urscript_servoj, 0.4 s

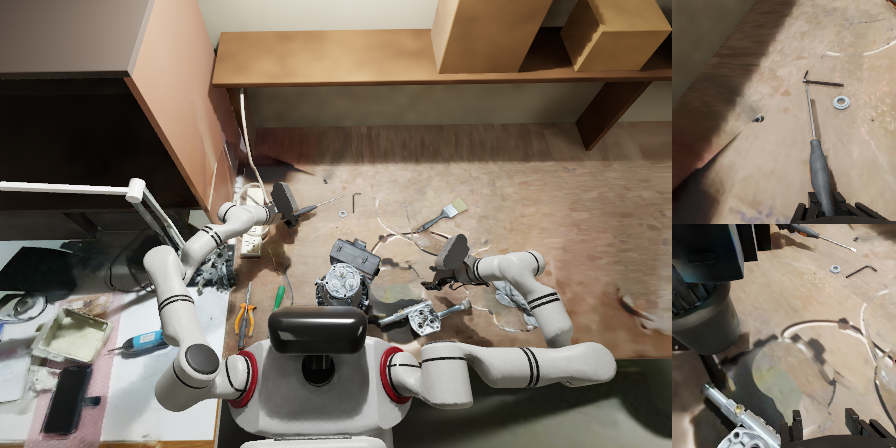R joints 1 49 -90 -105 -75 -71 136, 287 -303 123, 25 40 -88, 84 -54 -1, 48. L joints -59 -85 133 59 97 41 -140, 538 93 50, 46 -39 -80, -87 -38 -32, 19. Camera -101 -35 1204, 46 0 -89, -2 -100 -1
servoj([0.0182, 0.8621, -1.5691, -1.8281, -1.3108, -1.2448, 2.3742]) # right
rq_move(59) # right
servoj([-1.0327, -1.4773, 2.3240, 1.0320, 1.7007, 0.7175, -2.4441]) # left
rq_move(180) # left

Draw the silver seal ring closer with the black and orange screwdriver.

servoj([0.2556, 0.9191, -1.6947, -1.6867, -1.3895, -1.2419, 2.4751]) # right
rq_move(58) # right
servoj([-1.0410, -1.4759, 2.3383, 1.0675, 1.7513, 0.7379, -2.6622]) # left
rq_move(255) # left
